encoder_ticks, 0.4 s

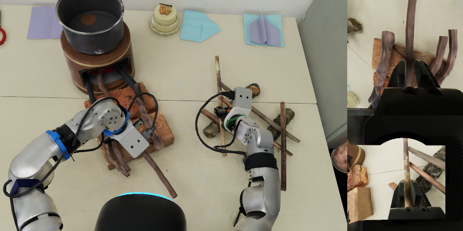R joints -58 -41 24 42 70 46 -2, 440 -181 58, 70 27 -66, 7 -95 -31, 12. L joints -74 45 -63 15 -3 -5 -75, 308 56 73, -3 -34 -94, -70 68 -23, 16. Camera 6 -10 847, 45 -4 -89, 6 -100 7
1385,1579,2326,2527,2846,2576,2031,12,1202,2562,1328,2218,2019,1993,1196,16

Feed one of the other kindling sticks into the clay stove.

1382,1581,2327,2518,2847,2579,2022,0,1208,2551,1333,2311,2028,1903,1215,0
